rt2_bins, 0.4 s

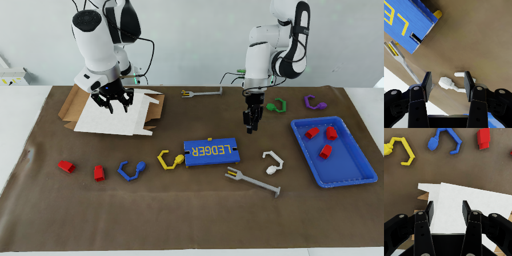R 501 -288 232, 1 -1 -100, 9 -100 1, 49. L 497 240 93, 59 2 -80, -60 67 -43, 48. Camera 1041 -46 876, -58 3 -82, 2 100 2

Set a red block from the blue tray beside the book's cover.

0 128 128 128 128 128 128 114 137 173 128 102 151 172 114
